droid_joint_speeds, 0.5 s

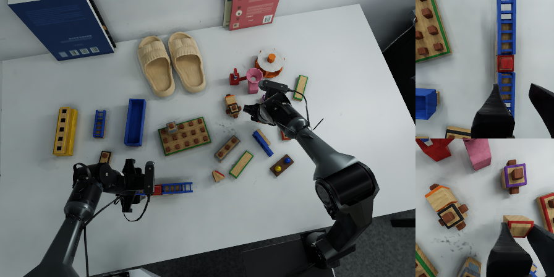R joints 13 113 -78 -13 47 48, 417 -236 57, 22 -12 -97, -46 -89 1, 31. L joints -12 91 -56 -18 59 96, 259 179 84, -4 -26 -96, -98 18 -1, 47. Camera 118 13 930, 29 -6 -96, -19 -98 0

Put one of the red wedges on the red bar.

[-0.21, -0.28, 0.26, 0.18, -0.11, -0.63, 0.82, 0.00, 0.00, 0.00, 0.00, 0.00, 0.00, 0.52]
